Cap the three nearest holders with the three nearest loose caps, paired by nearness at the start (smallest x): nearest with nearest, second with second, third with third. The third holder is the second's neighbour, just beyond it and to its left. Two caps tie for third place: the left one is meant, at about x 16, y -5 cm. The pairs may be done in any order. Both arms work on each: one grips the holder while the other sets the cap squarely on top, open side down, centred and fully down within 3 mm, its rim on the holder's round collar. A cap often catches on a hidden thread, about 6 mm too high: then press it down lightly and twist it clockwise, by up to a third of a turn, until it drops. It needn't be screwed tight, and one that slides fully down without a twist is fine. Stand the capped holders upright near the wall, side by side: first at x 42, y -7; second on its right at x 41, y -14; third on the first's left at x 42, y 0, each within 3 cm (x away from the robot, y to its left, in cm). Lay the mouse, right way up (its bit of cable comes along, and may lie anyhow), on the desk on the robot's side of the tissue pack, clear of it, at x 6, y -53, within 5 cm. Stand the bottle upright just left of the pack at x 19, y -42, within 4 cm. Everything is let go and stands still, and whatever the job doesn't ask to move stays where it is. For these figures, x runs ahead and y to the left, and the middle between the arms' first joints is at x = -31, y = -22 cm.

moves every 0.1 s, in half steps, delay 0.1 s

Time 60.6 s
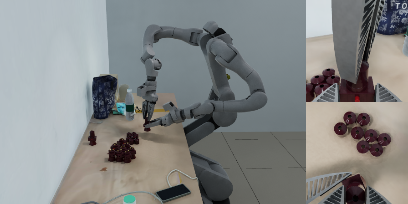C521 R490687678490599490428500570028e498575764 L488696680416542534538501593050e638633620

hold
R500498500
R502496500
R502496502
R502494502
R504494502
R504494502
R504494500 L502504500
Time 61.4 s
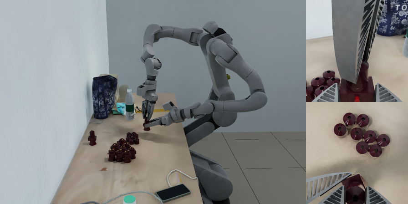C521 R489686678489599490428499570028e498574764 L488695681416541534538501593050e638633620

R504492500 L502506498
R504494500 L502506498
R504496498 L502508498
R506496499 L504508498
R506496501 L504508498
R506496501 L504508498
R506498499 L504508498
R506498499 L502508498
R506498499 L502508498
R506498499 L504508498
R506498499500500498516 L504508498
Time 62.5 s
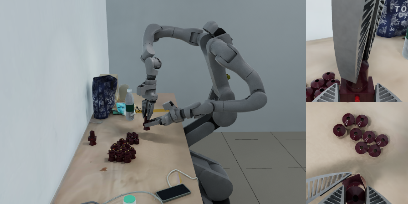C521 R489685678489599490429499570028e498574764 L487695681415541534538501593050e638633620

R506498499500500498516 L504508498
R502498498500498500512 L504508498
R496498498 L504508498
R496498498 L502506500
L502504500
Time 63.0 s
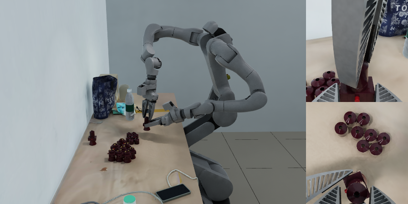C521 R490685678490599490428500570041e498573764 L488695680416541534538501593050e638633620

hold
R498482500498496500500
R500466500498490500500
R497448510498480502500e505442511
R498438520498472502500e506432519
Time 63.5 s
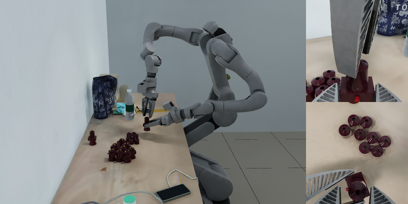C521 R491678679492599487421501561041e499569768 L488696680416541534538501593050e637634621

R489454555502464502500 L486496498500498500490
R492478582502458500500 L470490496500496500490
R498490598504456496500 L430476492500490502490
R502492603504456496500 L400466490500484502490
R507500577502460496500 L377464485500482502490
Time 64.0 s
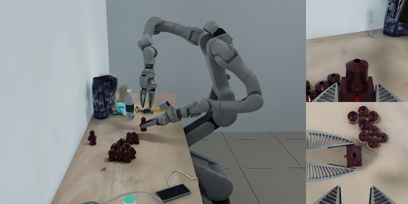C521 R488671697495599487404499528041e500565778 L477695679414543528531501595050e629640624

R510504552502464496500 L365468482500480504490
R511506529502460496500 L361476480500478504490
R512508516502456496500e505490513 L363482482502478504490
R515508510500454496500e507466511 L363484482502478504490
R504494498498452500500 L363484484500478502490
